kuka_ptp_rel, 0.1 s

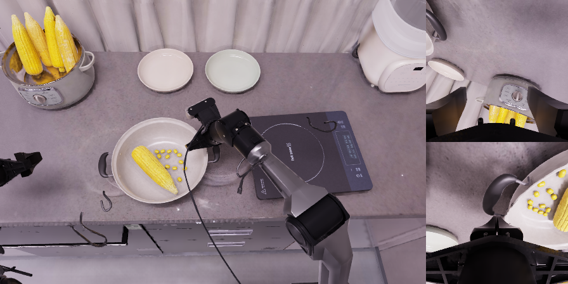R joints 33 116 -102 2 53 1, 429 -21 88, 39 24 -89, -51 86 2, 0. L joints 45 81 -67 -45 63 50, 324 431 174, 69 -19 -70, -4 95 -31, 81. Camera -2 -5 847, 48 -4 -88, -4 -100 2

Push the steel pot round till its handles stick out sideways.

R: PTP_REL {A1 0.33, A2 -2.27, A3 2.82, A4 -0.87, A5 -2.60, A6 4.40}
L: PTP_REL {A1 -2.84, A2 -1.08, A3 1.03, A4 0.64, A5 -1.83, A6 -2.12}
L: GRIP(80.0)
